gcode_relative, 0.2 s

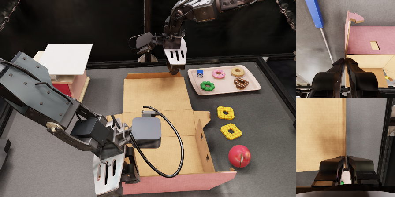R 300 -75 61, 15 0 -99, 99 -3 15, 3. L -63 60 72, -2 -51 -86, 100 -2 -1, 2. Camera -314 55 530, 73 -6 -69, -8 -100 0

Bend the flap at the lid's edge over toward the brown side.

T1 G91 G1 X-3.4 Y0.3 Z0.6 A-0.2 B-7.8 C0.0 S0.0
T2 G91 G1 X0.0 Y0.0 Z0.0 A0.0 B0.0 C0.0 S0.0
